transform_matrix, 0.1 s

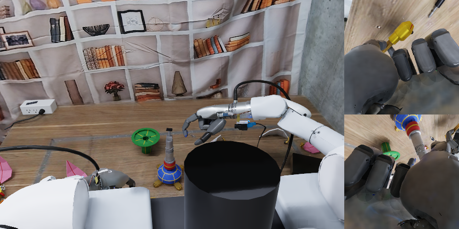R 498 -68 187, -38 56 -74, -86 -51 6, 44, tips -35 -146 229, -32 -197 229, -7 -148 128, 12 -151 122, 32 -151 116. L 363 149 67, -3 -21 -98, 98 -18 1, 5, tips -35 160 224, -36 172 225, -12 147 136, 10 150 133, 29 151 125. Camera -204 71 813, 80 -8 -59, -10 -99 0
right matrix: 0.340 -0.858 -0.384 0.498 -0.658 -0.509 0.555 -0.068 -0.672 0.064 -0.738 0.187; gripper: 0.044; thumb: -0.035 -0.146 0.229; index: -0.032 -0.197 0.229; middle: -0.007 -0.148 0.128; ring: 0.012 -0.151 0.122; little: 0.032 -0.151 0.116
left matrix: 0.182 0.983 -0.033 0.363 0.959 -0.185 -0.213 0.149 -0.215 0.008 -0.977 0.067; gripper: 0.005; thumb: -0.035 0.160 0.224; index: -0.036 0.172 0.225; middle: -0.012 0.147 0.136; ring: 0.010 0.150 0.133; little: 0.029 0.151 0.125

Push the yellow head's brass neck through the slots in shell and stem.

right matrix: 0.202 -0.878 -0.434 0.484 -0.633 -0.455 0.626 -0.084 -0.748 0.148 -0.648 0.200; gripper: 0.047; index: -0.032 -0.196 0.229
left matrix: 0.172 0.981 -0.093 0.371 0.920 -0.194 -0.340 0.155 -0.351 -0.027 -0.936 0.089; gripper: 0.000; thumb: -0.035 0.160 0.225
